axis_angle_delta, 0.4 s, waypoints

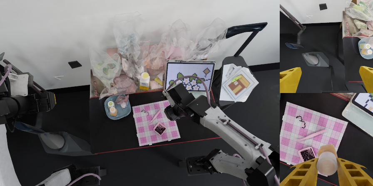R 246 -159 122, 27 17 -95, 42 -90 -4, 28. L 276 361 313, 47 2 -88, 2 -100 -1, 94. Camera 29 0 882, 39 -2 -92, -9 -100 -1

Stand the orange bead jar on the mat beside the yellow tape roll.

right position: -2.7 -13.7 -0.4; rotation: -0.03 0.09 -1.00 30.8; gripper: 1.7
left position: 0.0 0.0 0.0
